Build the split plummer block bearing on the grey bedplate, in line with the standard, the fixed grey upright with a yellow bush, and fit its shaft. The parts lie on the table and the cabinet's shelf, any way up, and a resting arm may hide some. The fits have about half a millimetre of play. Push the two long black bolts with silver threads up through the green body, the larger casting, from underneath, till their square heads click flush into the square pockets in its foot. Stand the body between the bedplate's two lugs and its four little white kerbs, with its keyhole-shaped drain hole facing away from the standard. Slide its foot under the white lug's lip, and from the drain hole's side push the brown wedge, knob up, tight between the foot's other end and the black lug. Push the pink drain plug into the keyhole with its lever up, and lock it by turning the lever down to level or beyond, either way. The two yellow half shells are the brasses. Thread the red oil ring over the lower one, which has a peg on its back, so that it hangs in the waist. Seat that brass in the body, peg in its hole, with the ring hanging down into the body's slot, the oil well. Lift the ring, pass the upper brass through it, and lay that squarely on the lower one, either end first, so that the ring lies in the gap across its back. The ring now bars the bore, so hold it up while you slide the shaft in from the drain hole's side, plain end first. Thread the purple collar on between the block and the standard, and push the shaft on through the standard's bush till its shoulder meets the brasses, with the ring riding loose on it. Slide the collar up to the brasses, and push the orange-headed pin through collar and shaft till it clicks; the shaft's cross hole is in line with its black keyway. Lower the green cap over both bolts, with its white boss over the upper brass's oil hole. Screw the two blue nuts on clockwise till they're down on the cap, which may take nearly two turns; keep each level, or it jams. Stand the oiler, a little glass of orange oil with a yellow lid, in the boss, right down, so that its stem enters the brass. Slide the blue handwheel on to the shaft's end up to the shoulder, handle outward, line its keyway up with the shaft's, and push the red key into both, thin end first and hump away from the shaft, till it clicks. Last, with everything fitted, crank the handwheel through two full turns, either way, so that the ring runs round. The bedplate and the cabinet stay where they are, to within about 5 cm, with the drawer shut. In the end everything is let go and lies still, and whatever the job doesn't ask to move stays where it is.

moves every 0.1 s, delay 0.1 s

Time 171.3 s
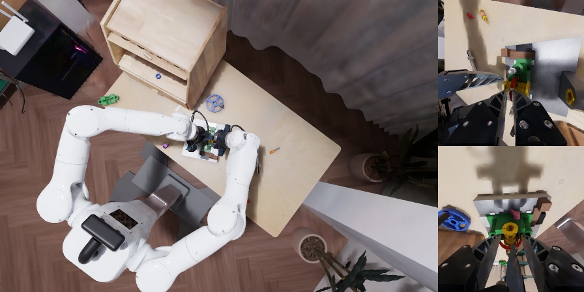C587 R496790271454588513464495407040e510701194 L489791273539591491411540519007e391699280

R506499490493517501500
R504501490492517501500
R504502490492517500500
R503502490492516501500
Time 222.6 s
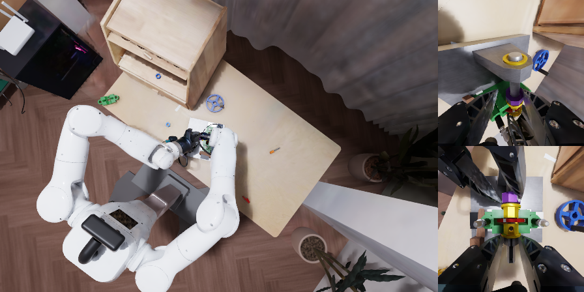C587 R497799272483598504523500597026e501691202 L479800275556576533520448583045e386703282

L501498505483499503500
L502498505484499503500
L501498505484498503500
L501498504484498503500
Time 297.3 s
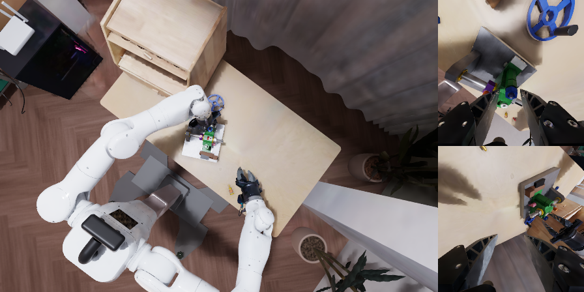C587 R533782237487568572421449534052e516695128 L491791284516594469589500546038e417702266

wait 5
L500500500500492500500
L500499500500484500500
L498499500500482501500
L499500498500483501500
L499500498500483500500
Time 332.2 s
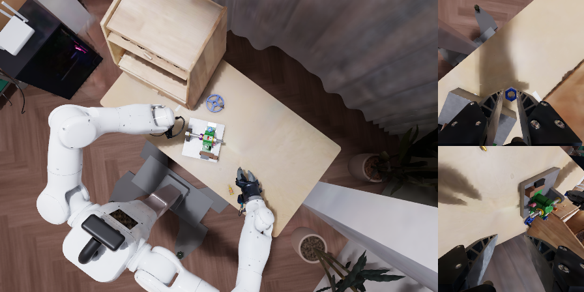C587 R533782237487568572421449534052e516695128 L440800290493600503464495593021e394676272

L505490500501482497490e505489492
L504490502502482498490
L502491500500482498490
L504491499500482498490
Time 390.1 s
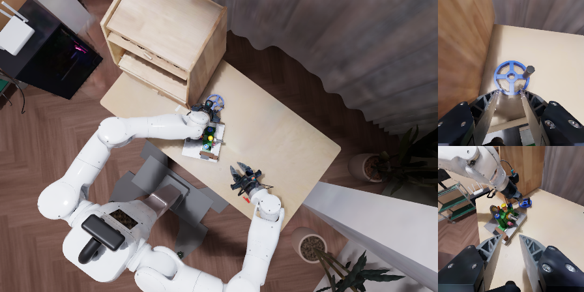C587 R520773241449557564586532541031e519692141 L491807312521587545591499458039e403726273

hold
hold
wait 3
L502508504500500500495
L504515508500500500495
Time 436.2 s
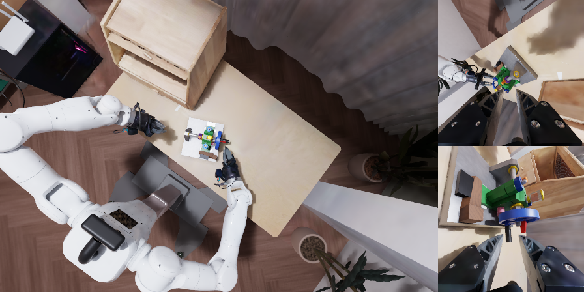C587 R511800262469549582519419555030e505750136 L441770283565574483462551577021e348667267

R510501509486493506500
R509500510486493507500
R507500506492496504500
R507499506494497503500
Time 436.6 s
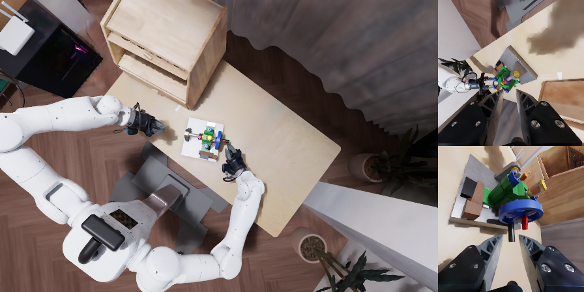C587 R514801265458558569520431570030e509750148 L441770283565574483462551577021e348667267

R505504503490495504500
R506500507491496504500
R507500506491496504500
R506502506490495505500
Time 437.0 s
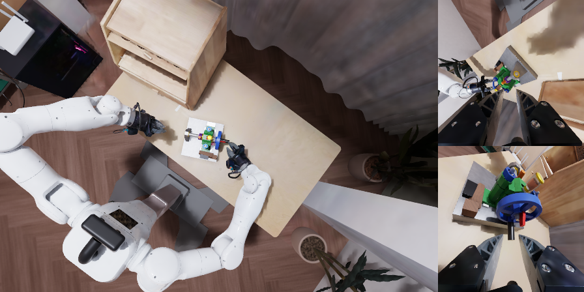C587 R515802266450564558519442580030e510748157 L441770283565574483462551577021e348667267

R507501507491496505500
R505500505495498502500
R504500502
hold
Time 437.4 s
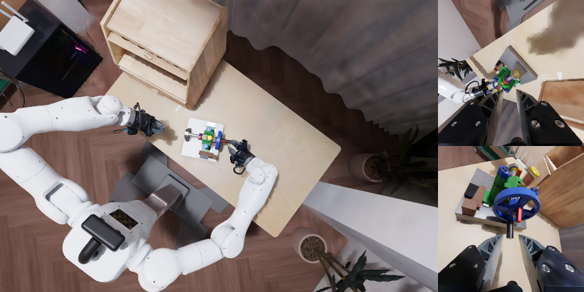C587 R516802268445566551518450585030e510747166 L441770283565574483462551577021e348667267

hold
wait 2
R496505503
R493509506
R493508505
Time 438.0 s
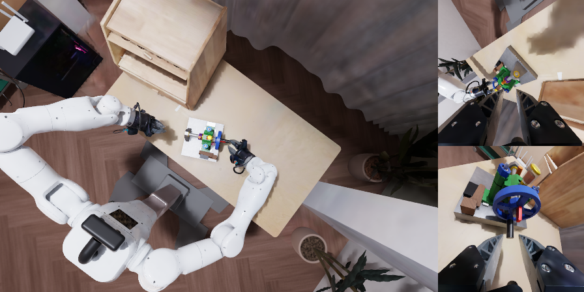C587 R515804269445567551517450585030e509747167 L441770283565574483462551577021e348667267

R496507503
R496506503
R495506503
R497505502
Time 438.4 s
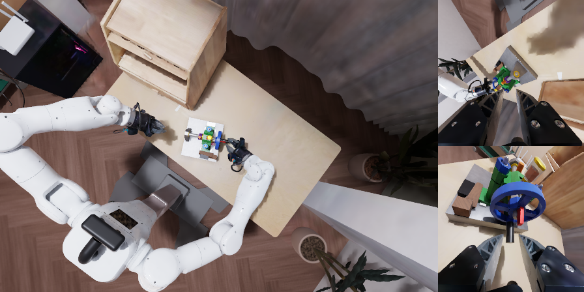C587 R513806270445567551517450585030e508748169 L441770283565574483462551577021e348667267

R497506502
R496506503
R496506503
R498504501
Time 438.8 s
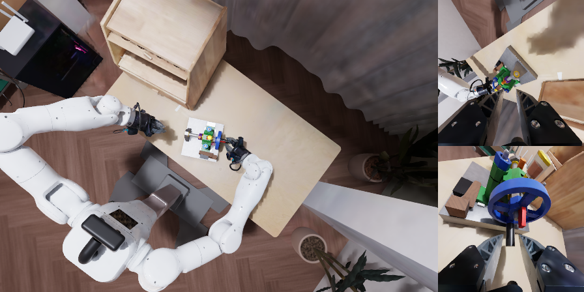C587 R512808272445567551518450585030e508749170 L441770283565574483462551577021e348667267

hold
hold
hold
R500501500500500500471
R500500500500500500471
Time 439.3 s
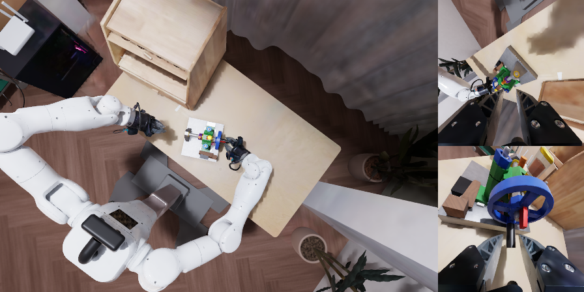C587 R512808272445567551518450585017e508749170 L441770283565574483462551577021e348667267

R500500500500500500484
R500500500500500500484
R500500500500500500484
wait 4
R499500495
R498501490
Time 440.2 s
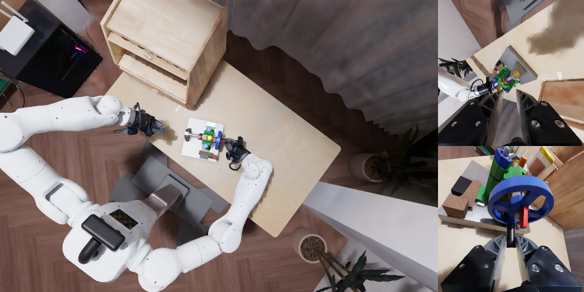C587 R511808270445567551517450585017e508749167 L441770283565574483462551577021e348667267

R496498484
R496496480
R495489480
R496483481
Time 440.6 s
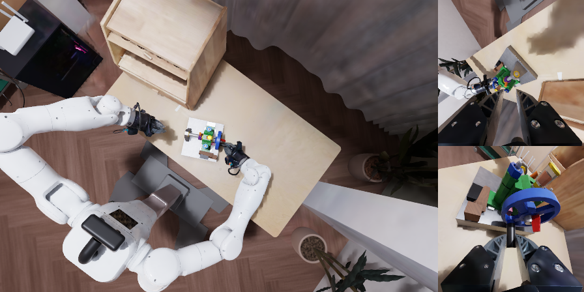C587 R510806264445567551518450585017e509749161 L441770283565574483462551577021e348667267

R497477488
R498474494
R500473502
R502473509
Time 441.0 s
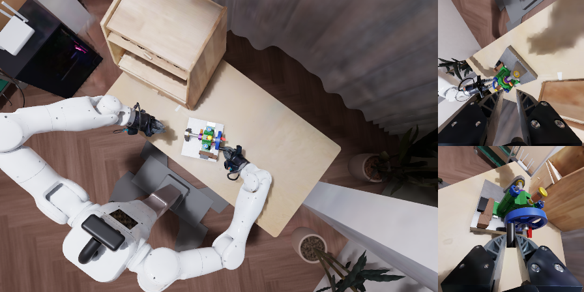C587 R509797261445567550518451585017e511746156 L441770283565574483462551577021e348667267

R504477518
R504481524
R505490527
R505499527
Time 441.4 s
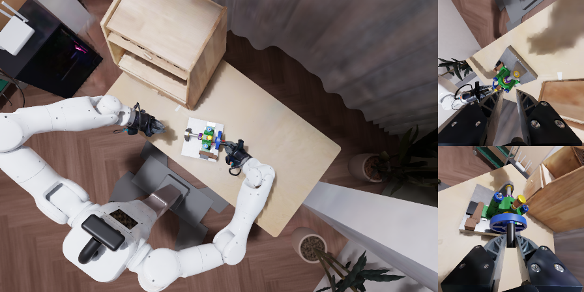C587 R511790270445567551518450585017e512744163 L441770283565574483462551577021e348667267

R505508524e498493528
R504514521e497493527
R503521515
R502525510
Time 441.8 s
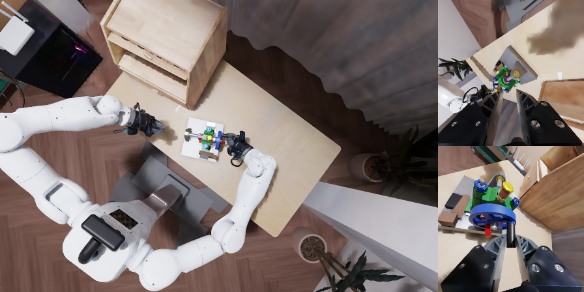C587 R513795278445566551517449585017e510743173 L441770283565574483462551577021e348667267

R501526501
R499526494
R497523486
R496520481
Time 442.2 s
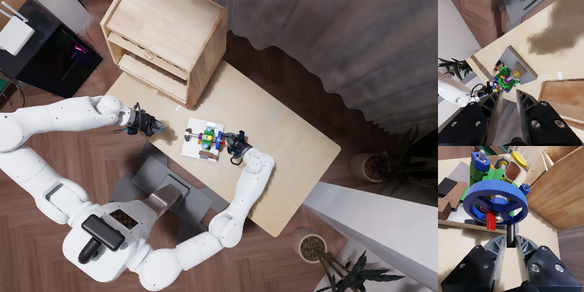C587 R513805277445566551518450585017e508746174 L441770283565574483462551577021e348667267

R495512476
R494505473
R494496474
R495490475
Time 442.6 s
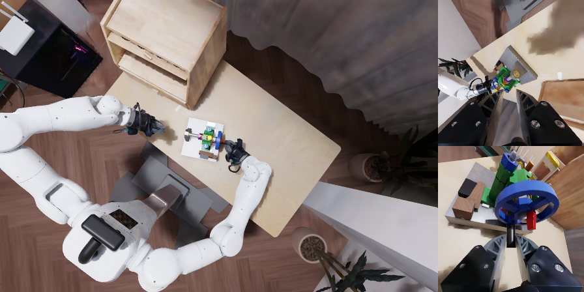C587 R511808267445567551518450585017e510747164 L441770283565574483462551577021e348667267

R496482481
R496477485
R498474494
R500473500
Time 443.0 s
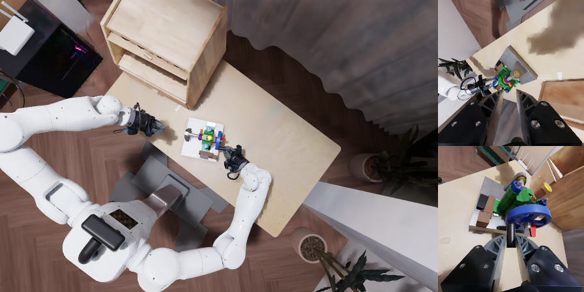C587 R509799261445567551518450585017e512745156 L441770283565574483462551577021e348667267

R502474509
R503476516
R504483523
R505488526
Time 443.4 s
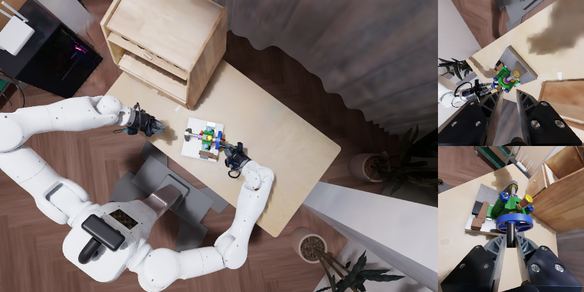C587 R511790268445567551518450585017e513743162 L441770283565574483462551577021e348667267

R505499526
R505506526
R504514521
R504519517
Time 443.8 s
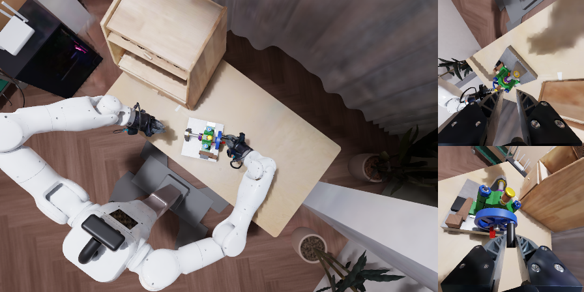C587 R513793276445566551517449585017e511743171 L441770283565574483462551577021e348667267

R502524510
R501527503
R499526494
R498525488
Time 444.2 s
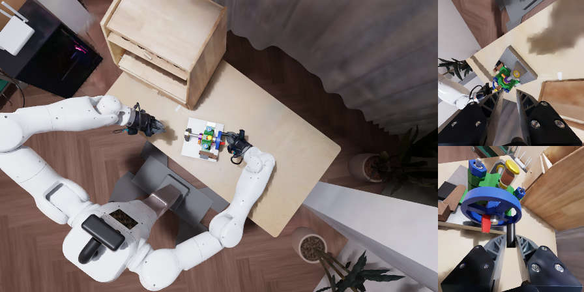C587 R513803278445566551517450585017e509745176 L441770283565574483462551577021e348667267

R497518482
R496512480
R497508484
R497502487
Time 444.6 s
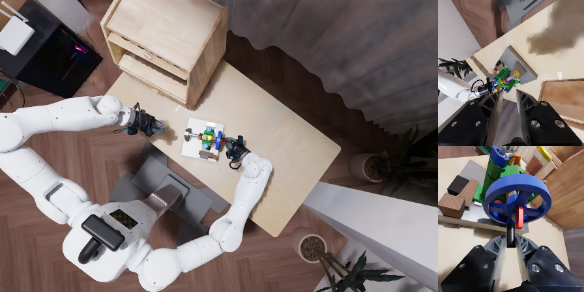C587 R511808271445567551517450585017e509747169 L441770283565574483462551577021e348667267

R498500488
R498499489
R498499491
R499499493
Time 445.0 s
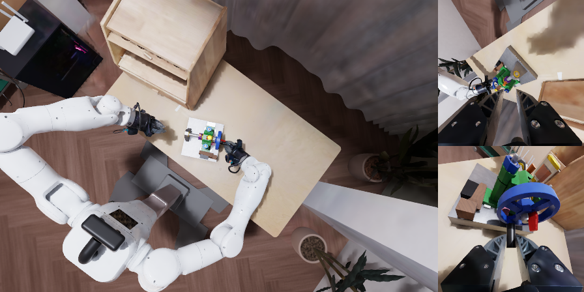C587 R511808267445567551517450585017e510748164 L441770283565574483462551577021e348667267

R499497493
R498495491
R499497494
R499499498
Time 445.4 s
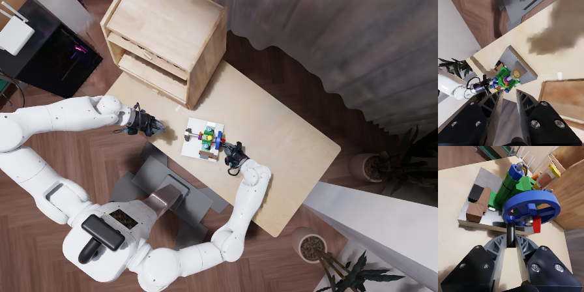C587 R510807265445567551517450585017e510748162 L441770283565574483462551577021e348667267

hold
hold
hold
R500499499500500501514
R500499499500500501512
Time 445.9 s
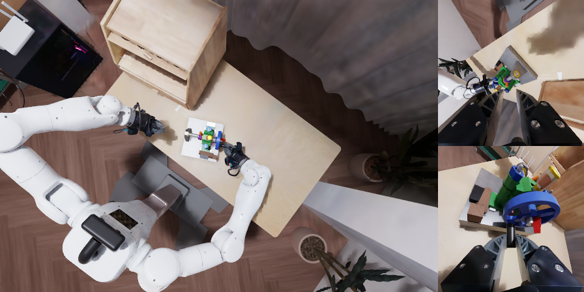C587 R510807265445566551518450585023e510748161 L441770283565574483462551577021e348667267

R500500500500500500509
hold
hold
hold
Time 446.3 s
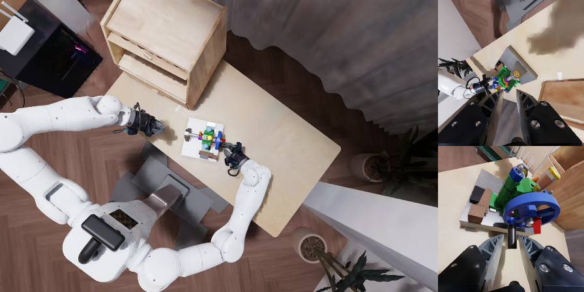C587 R510806264445566550518450585028e511747160 L441770283565574483462551577021e348667267

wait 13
R507492494
R514484488
R519475485
R517471485
R518465484
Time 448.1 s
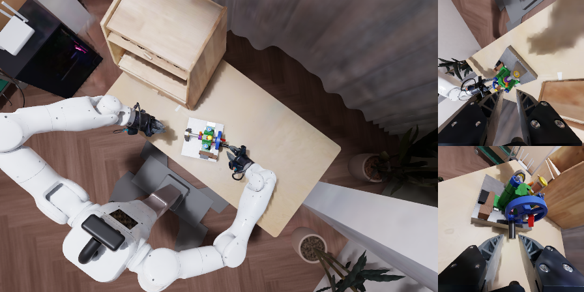C587 R517797258445566550518451585028e513743156 L441770283565574483462551577021e348667267

R519461483
R512475491
R504491499
R498499500
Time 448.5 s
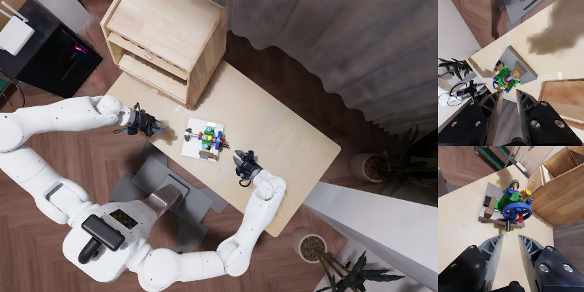C587 R522789255445567551518450585028e515739152 L441770283565574483462551577021e348667267

R498500500
hold
hold
hold
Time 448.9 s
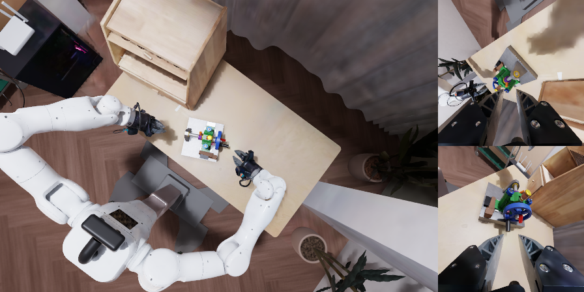C587 R521788255445566551518450585028e515739152 L441770283565574483462551577021e348667267

hold
hold
hold
hold
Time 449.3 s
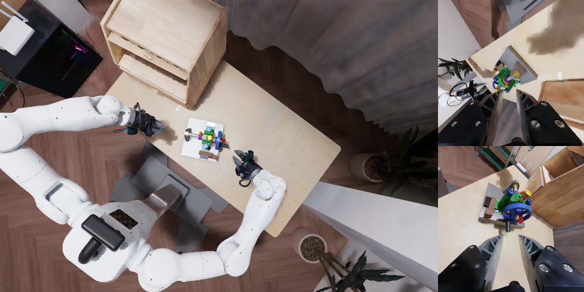C587 R521789255445566551518450585028e515739152 L441770283565574483462551577021e348667267

hold
hold
hold
hold
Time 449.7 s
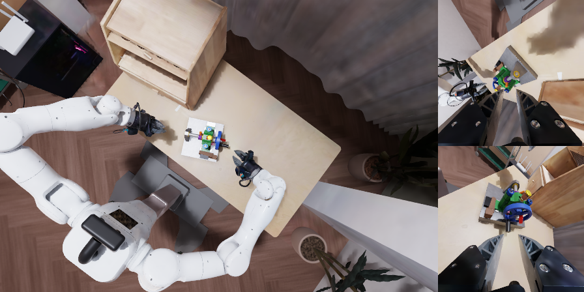C587 R521789255445566551518450585028e515739152 L441770283565574483462551577021e348667267

done
